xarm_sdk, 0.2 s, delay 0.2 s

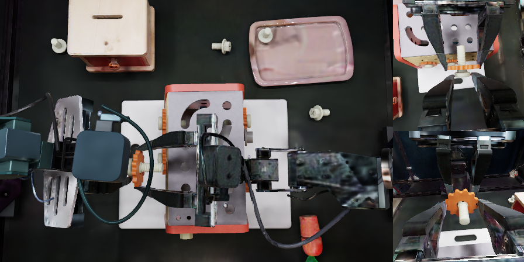R 2 85 230, 1 99 -15, 100 -1 0, 49. L 5 111 233, -7 -56 -83, -100 2 8, 24. Camera 1 4 698, 12 1 -99, 0 -100 -1
right.set_servo_cartesian([2.5, 85.0, 230.1, 179.7, -81.4, 89.5])
right.set_gripper_position(684)
left.set_servo_cartesian([5.1, 110.7, 232.9, 174.8, -33.7, -88.2])
left.set_gripper_position(335)

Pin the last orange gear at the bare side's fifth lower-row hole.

right.set_servo_cartesian([1.1, 85.3, 230.1, 179.6, -81.4, 90.0])
right.set_gripper_position(850)
left.set_servo_cartesian([3.4, 109.9, 234.7, 174.5, -33.8, -88.1])
left.set_gripper_position(0)
